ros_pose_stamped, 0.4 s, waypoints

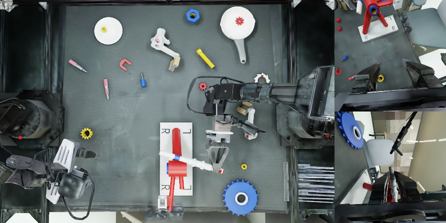R -143 -134 153, -100 1 -1, -1 0 100, 14. L -144 213 167, -16 -55 -82, -96 28 0, 62. Camera -21 -3 832, 6 1 -100, 0 -100 -1
right_pose: {position: {x: -0.1433, y: -0.1340, z: 0.1527}, orientation: {x: 0.500, y: -0.505, z: -0.499, w: 0.495}}
right_gripper: {position: 0.0139}
left_pose: {position: {x: -0.1441, y: 0.2131, z: 0.1671}, orientation: {x: 0.572, y: -0.763, z: 0.178, w: 0.241}}
left_gripper: {position: 0.0616}

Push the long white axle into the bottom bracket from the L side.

right_pose: {position: {x: -0.1414, y: -0.1236, z: 0.1535}, orientation: {x: 0.499, y: -0.506, z: -0.502, w: 0.493}}
right_gripper: {position: 0.0000}
left_pose: {position: {x: -0.1443, y: 0.2129, z: 0.1674}, orientation: {x: 0.572, y: -0.764, z: 0.178, w: 0.241}}
